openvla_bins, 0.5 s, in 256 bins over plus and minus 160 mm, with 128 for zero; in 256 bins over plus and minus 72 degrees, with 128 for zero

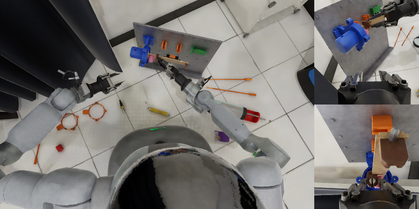R 8 -217 989, -72 -68 10, -2 17 99, 25. L -181 -132 1016, 69 -39 60, 44 89 7, 40. Camera 1268, 0 -18 -98

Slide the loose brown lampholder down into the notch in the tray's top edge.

128 131 143 128 128 128 0 128 128 128 128 128 128 107
